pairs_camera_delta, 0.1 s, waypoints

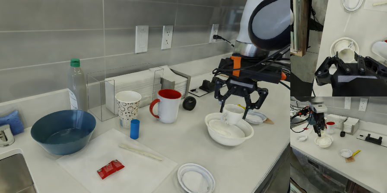R 276 52 586, -5 90 43, -86 -26 45, 63. Camera 396, 6 -90 -44

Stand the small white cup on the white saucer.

position x=+4 y=-6 z=+11 rotation rx=+1.0 ry=-2.4 rz=+0.0 grip=-40
